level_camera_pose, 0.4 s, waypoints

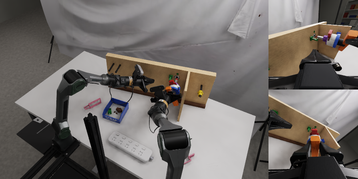R 187 780 775, 40 23 88, 84 -47 -26, 26. L 102 806 887, 92 26 30, 30 1 -95, 0. Camera 1018, 0 70 71, 100 0 0
R547695444540523588584453474026 L526701472592526530530501405000

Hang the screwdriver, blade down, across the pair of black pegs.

R548695447540523589584453474000
